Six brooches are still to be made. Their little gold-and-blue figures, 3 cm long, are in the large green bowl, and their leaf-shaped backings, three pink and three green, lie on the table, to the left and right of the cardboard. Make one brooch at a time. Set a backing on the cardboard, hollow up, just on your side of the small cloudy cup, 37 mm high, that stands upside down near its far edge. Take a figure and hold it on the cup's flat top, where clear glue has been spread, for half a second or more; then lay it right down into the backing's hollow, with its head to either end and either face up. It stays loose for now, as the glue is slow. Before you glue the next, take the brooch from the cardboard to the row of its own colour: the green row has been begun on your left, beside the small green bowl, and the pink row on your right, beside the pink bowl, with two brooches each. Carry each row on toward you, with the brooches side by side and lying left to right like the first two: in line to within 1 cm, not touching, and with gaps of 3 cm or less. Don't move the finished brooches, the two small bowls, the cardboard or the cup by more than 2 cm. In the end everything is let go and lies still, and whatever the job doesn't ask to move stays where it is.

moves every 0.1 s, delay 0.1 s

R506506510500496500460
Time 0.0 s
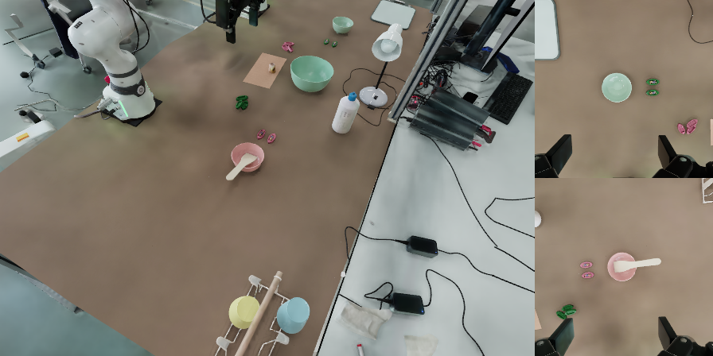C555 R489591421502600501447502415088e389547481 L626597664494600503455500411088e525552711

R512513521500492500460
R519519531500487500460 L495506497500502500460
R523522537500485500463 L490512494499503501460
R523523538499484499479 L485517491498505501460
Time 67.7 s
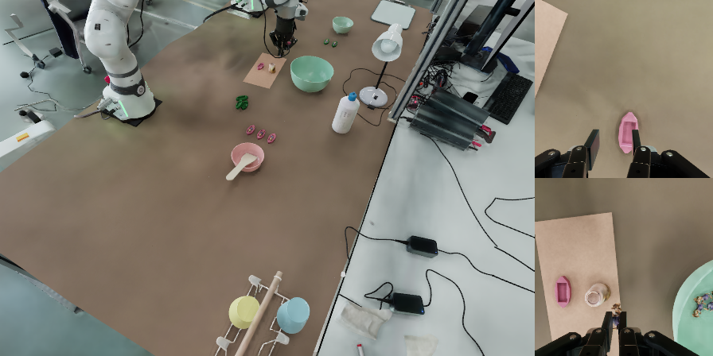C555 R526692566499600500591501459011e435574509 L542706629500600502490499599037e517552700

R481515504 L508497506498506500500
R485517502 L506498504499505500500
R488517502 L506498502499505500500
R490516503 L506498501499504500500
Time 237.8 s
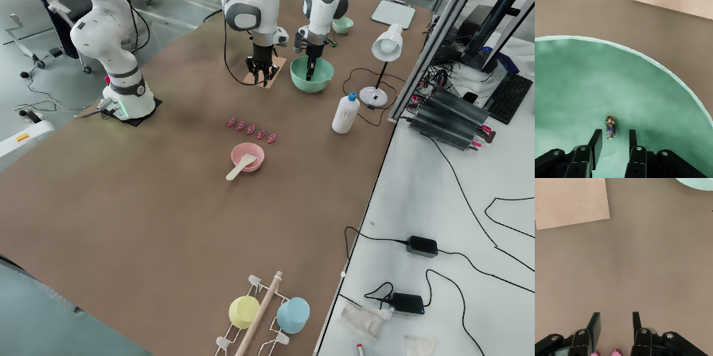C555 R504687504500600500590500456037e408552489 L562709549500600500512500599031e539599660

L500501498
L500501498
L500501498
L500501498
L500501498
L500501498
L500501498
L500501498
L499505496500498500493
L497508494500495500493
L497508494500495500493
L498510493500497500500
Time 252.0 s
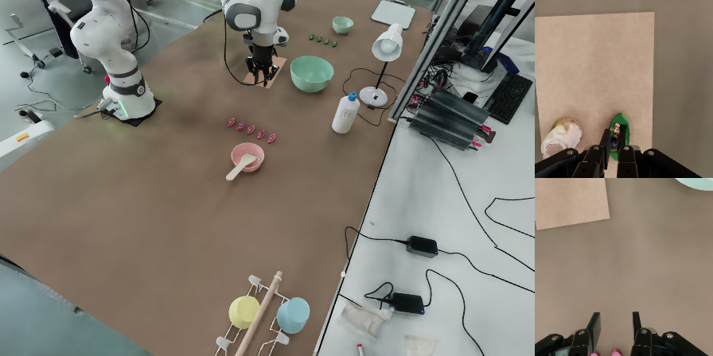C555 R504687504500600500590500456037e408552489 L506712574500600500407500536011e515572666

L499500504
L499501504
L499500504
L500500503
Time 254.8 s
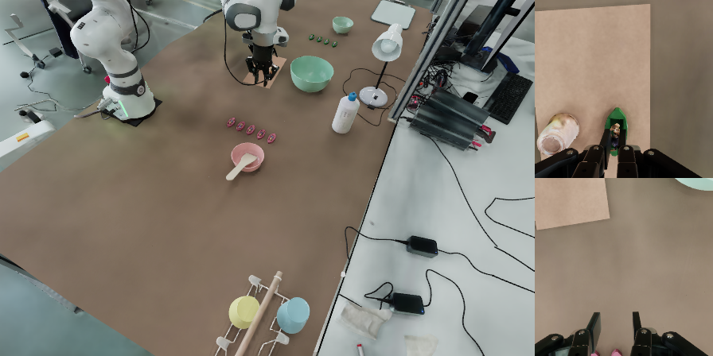C555 R504687504500600500590500456037e408552489 L506713576501600500407501537011e514571667

L500504498
L499503498
L499502498
L500501498
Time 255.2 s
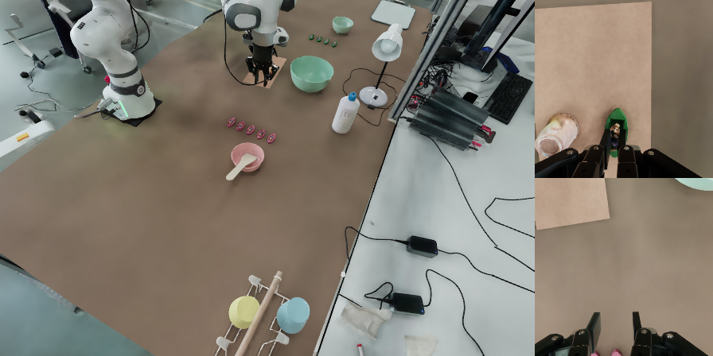C555 R504687504500600500590500456037e408552489 L506714576500600500407500537011e515572667

L500500498
L500500498
L500500498
L500500498
L500500498
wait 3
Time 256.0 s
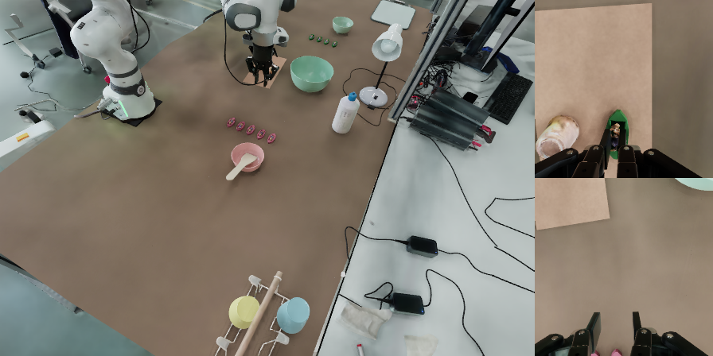C555 R504687504500600500590500456037e408552489 L506714576500600500407500537011e515572667

hold
hold
L499500501501500500529
L499500501501500500529
L499500501501500500529
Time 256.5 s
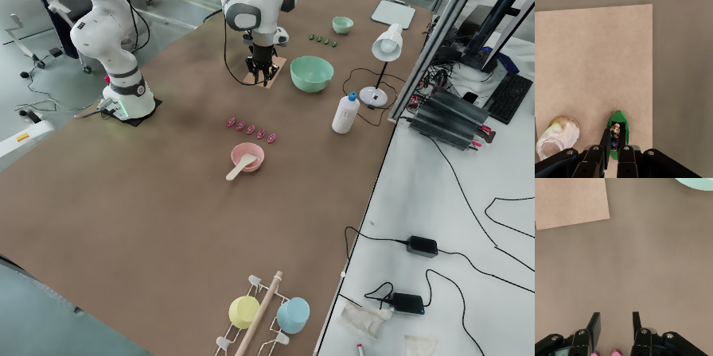C555 R504687504500600500590500456037e408552489 L506714576500600499407500537016e515572666

L499500501501500500519
L499501501501502500505
L500502501501504500500
L500503500500505500500
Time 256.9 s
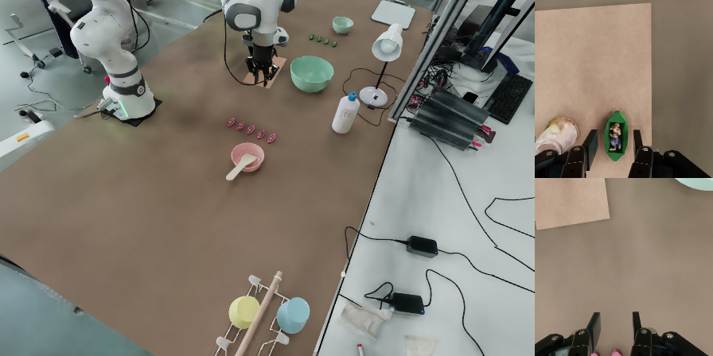C555 R504687504500600500590500456037e408552489 L506715576500600500408500538040e515572666

L501504500500506500500
L501503500500504500500
hold
hold
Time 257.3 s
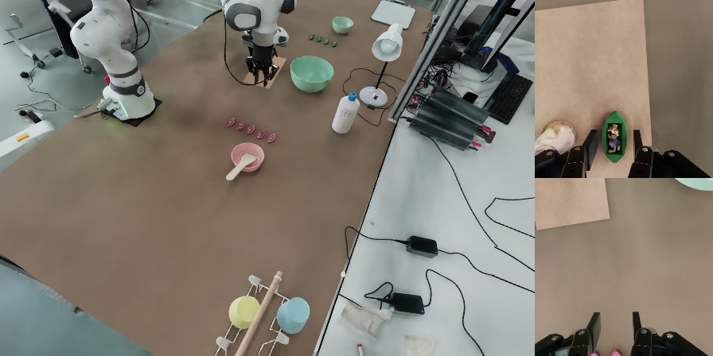C555 R504687504500600500590500456037e408552489 L506716576500600501410499543040e515573666

hold
L501498499
hold
hold
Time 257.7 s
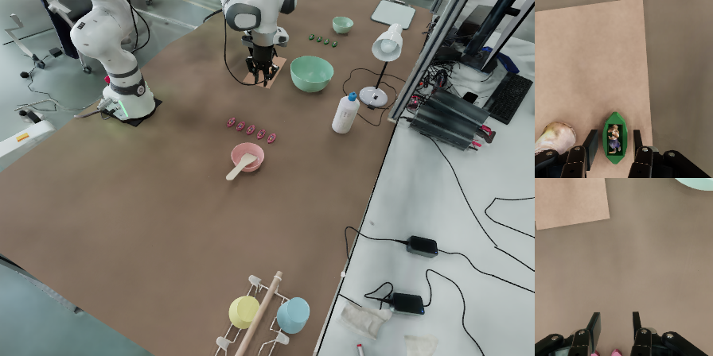C555 R504687504500600500590500456037e408552489 L506716576500600501410500543040e516573666

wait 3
L499500500
L500501500
hold
hold
L500501500500500500460
L500501500500500500460
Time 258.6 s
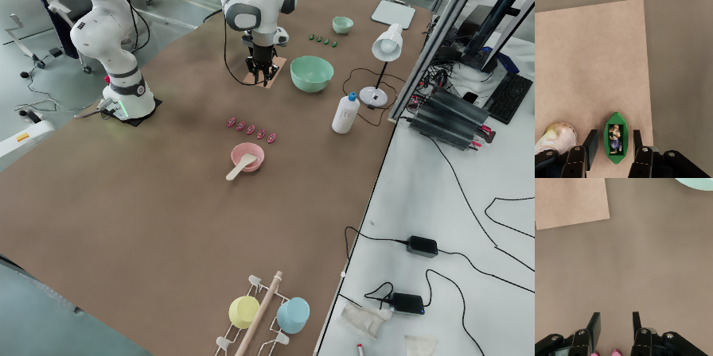C555 R504687504500600500590500456037e408552489 L506716576500600500410500543040e516573666

L500501500500500500461
L500501500500500500475
L500501500500500500475
L500501500500500500475
L501489503
L502477505
L509476518
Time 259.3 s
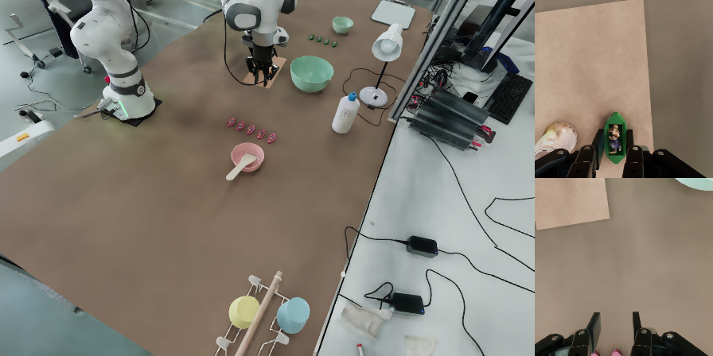C555 R504687504500600500590500456037e408552489 L506715576500600500410500543025e516573666

L515476532
L519481545
L521485554
L521488556
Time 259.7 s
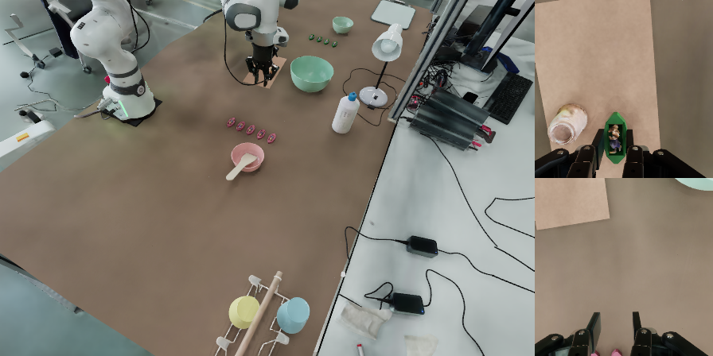C555 R504687504500600500590500456037e408552489 L511712580500600500410500544025e517569670

L520489557
L521490556
L522489555
L523489553
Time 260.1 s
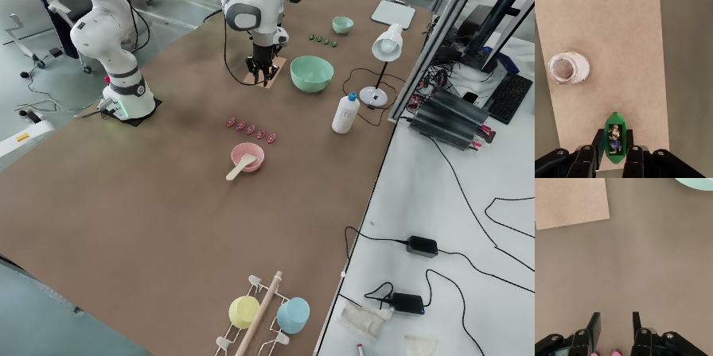C555 R504687504500600500590500456037e408552489 L518712593500600501410500545025e519564677

L524489552
L525489551
L525489550
L526489549
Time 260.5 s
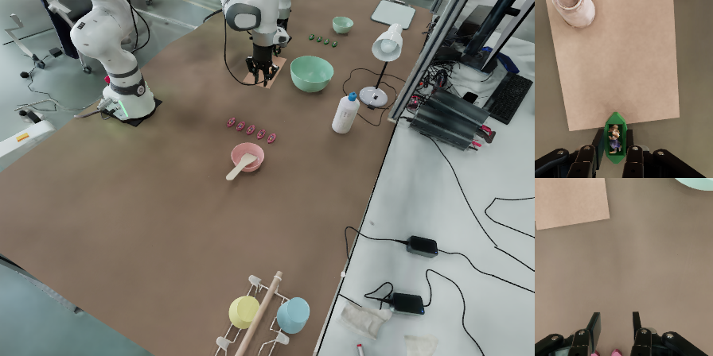C555 R504687504500600500590500456037e408552489 L527712606500600501411499545025e520560684

L526489549
L526489549
L526490549
L526490549
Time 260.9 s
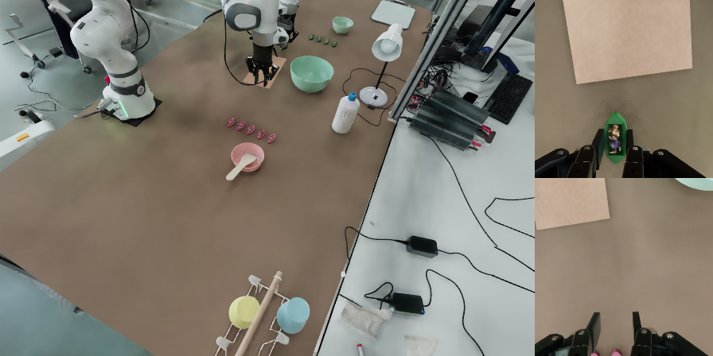C555 R504687504500600500590500456037e408552489 L537711617499600501411499545025e521557690

L526490548
L527490548
L528490548
L528491548
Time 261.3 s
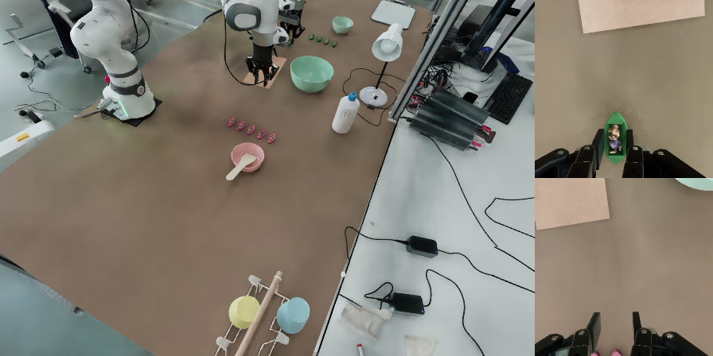C555 R504687504500600500590500456037e408552489 L545711629499600501411498545025e521555696

L528491549
L528491549
L528491548
L527491547499498498490
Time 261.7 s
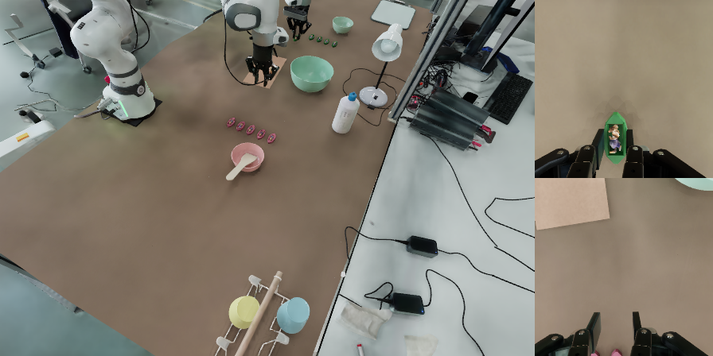C555 R504687504500600500590500456037e408552489 L555711641498600501411498545025e522553701

L525491544499498498490
L521491540
L516491533
L511496527
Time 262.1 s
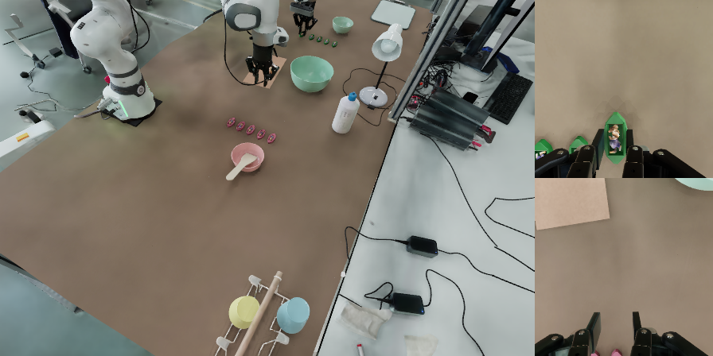C555 R504687504500600500590500456037e408552489 L564711651498600501411498545025e523552705

L507499521
L504502518
L503504516
L502504514
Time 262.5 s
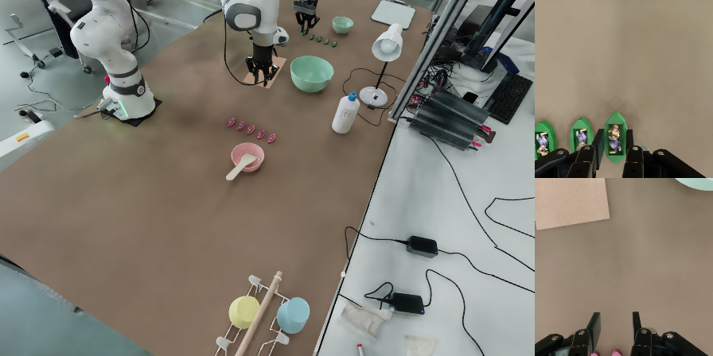C555 R504687504500600500590500456037e408552489 L567712656499600501410499544025e523552706

L501506511
L500509509
L499511507
L498511506
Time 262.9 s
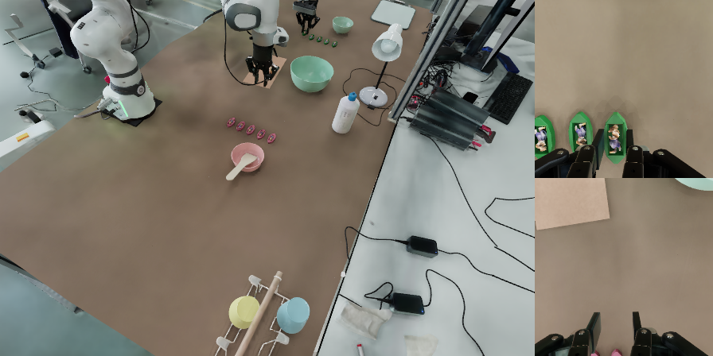C555 R504687504500600500590500456037e408552489 L568713657500600501411499545025e524553706

L498508505
L498504503
L498501502499497499490
L499500502499497499490
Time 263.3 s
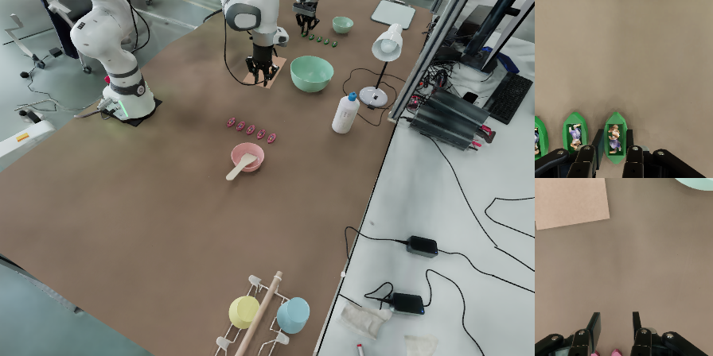C555 R504687504500600500590500456037e408552489 L567715658499600501411499546025e527554705

L499500502499497499490
L498500503
L497500503
L497500502
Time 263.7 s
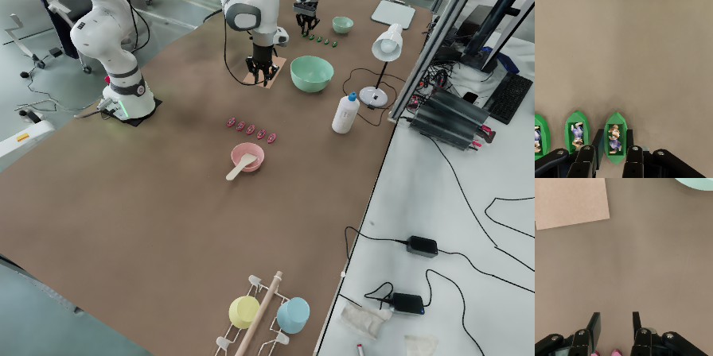C555 R504687504500600500590500456037e408552489 L568715658500600500410500544025e527554705

L498499501
hold
hold
hold
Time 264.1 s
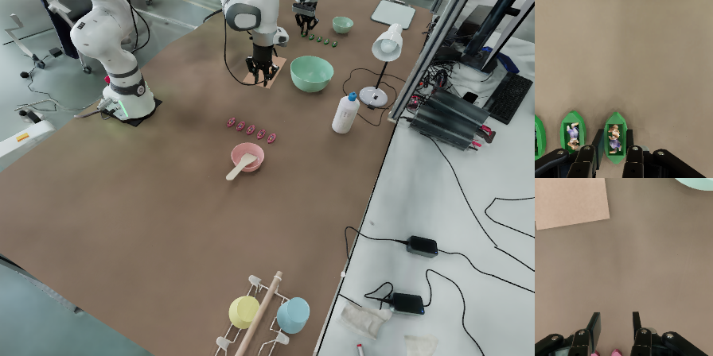C555 R504687504500600500590500456037e408552489 L567716659500600500410500544025e527554705

hold
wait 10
L498501501
L498501501
hold
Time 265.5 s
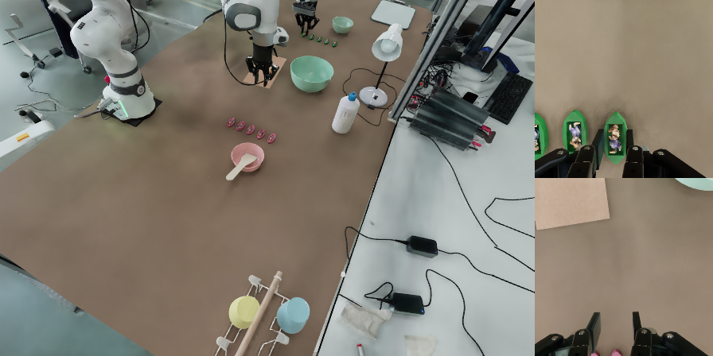C555 R504687504500600500590500456037e408552489 L567715659500600499410500544025e526554705

hold
hold
hold
L500500500501500500514
L500499500501500500511
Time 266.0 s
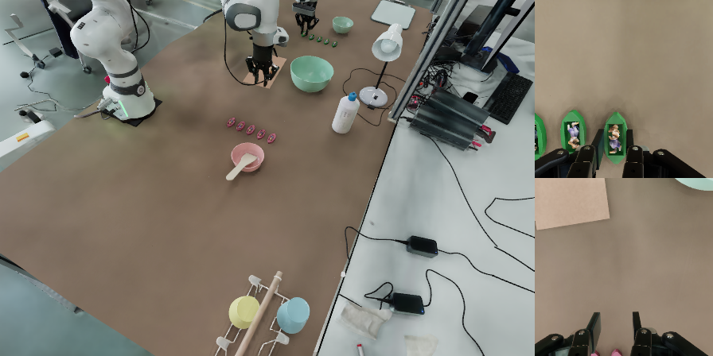C555 R504687504500600500590500456037e408552489 L567715659500600500410500544025e526553705

L500499500501500500511
L501499500501500500506
L501490501
L501480501
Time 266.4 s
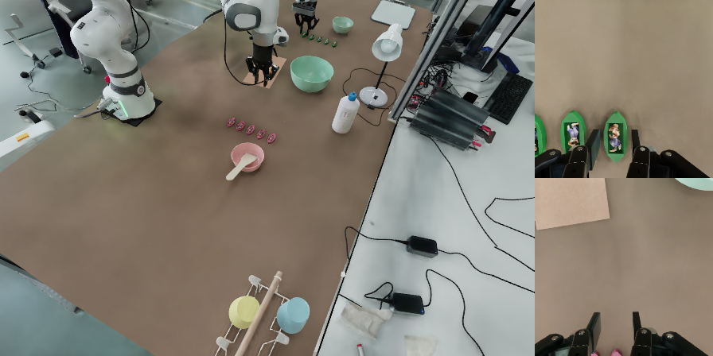C555 R504687504500600500590500456037e408552489 L567715659500600500410500544036e525553706

L501465500
L501452499
L501448502
L501449504
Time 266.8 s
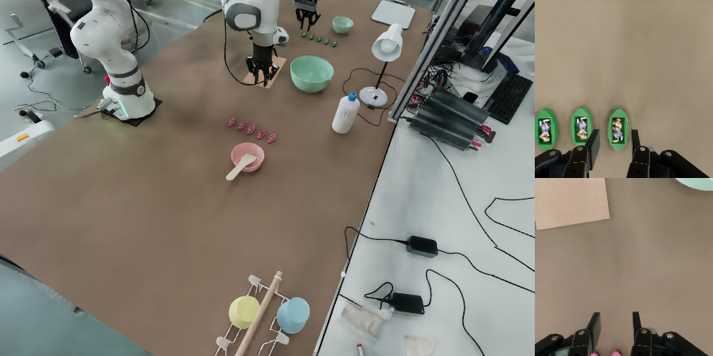C555 R504687504500600500590500456037e408552489 L567706657499600501409499542036e517550708

L500459506
L499469505
L498483503
L498494501
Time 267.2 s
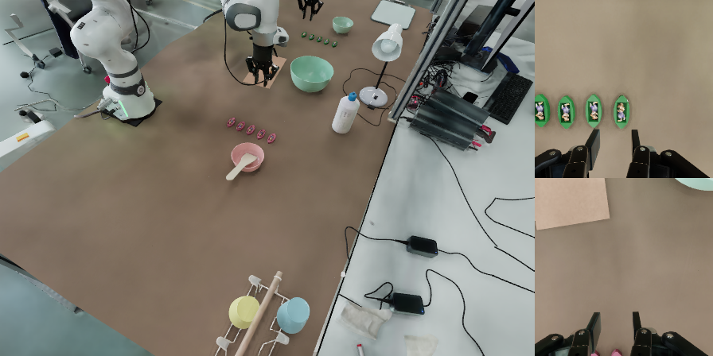C555 R504687504500600500590500456037e408552489 L568693659501600502409500542036e503546714

L498500499498502502500
L497503498498502502500
L498502498498502502500
L499502498498502501500
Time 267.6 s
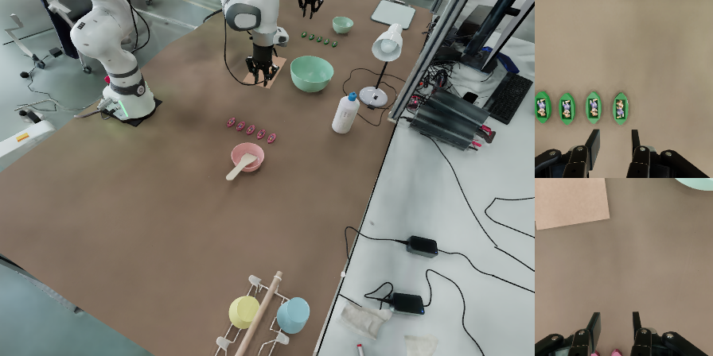C555 R504687504500600500590500456037e408552489 L567692659501600501409500542036e501546715

L500502498
L501502498
L501501499
L502501500
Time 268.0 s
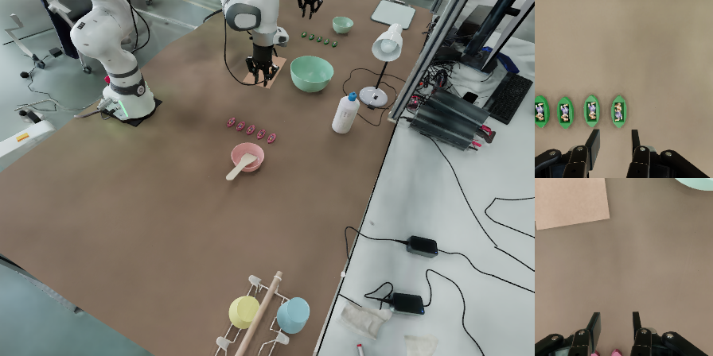C555 R504687504500600500590500456037e408552489 L566692659500600500410500544036e501546715

L503501500
L503501500
hold
hold
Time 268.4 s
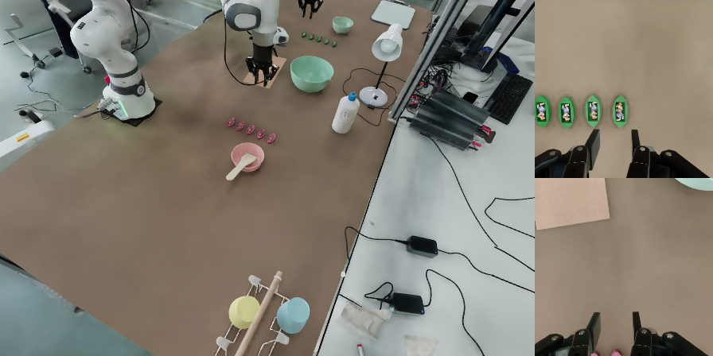C555 R504687504500600500590500456037e408552489 L567692659500600500410501544036e501546715

hold
hold
hold
hold
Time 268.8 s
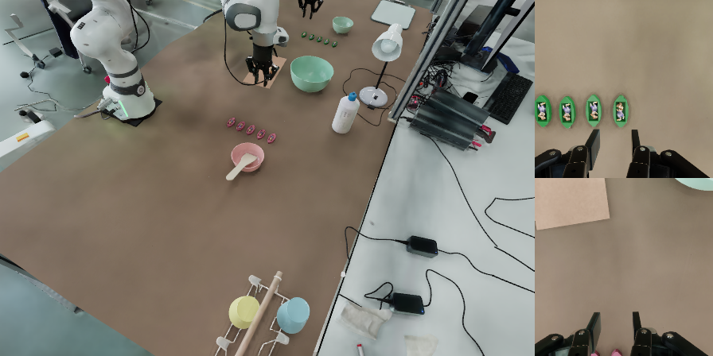C555 R504687504500600500590500456037e408552489 L567692659501600500410501544036e501546715

hold
hold
hold
hold
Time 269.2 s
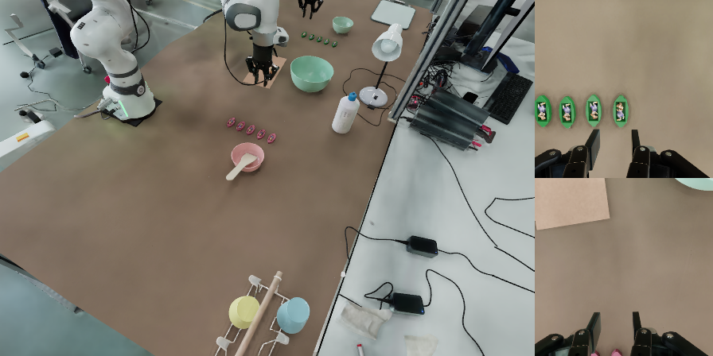C555 R504687504500600500590500456037e408552489 L567692659501600500410501544036e501546715

hold
hold
hold
hold
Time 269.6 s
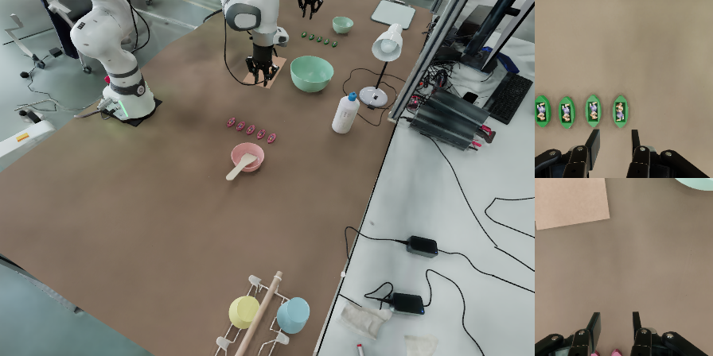C555 R504687504500600500590500456037e408552489 L567693659500600500410501544036e501546715

done
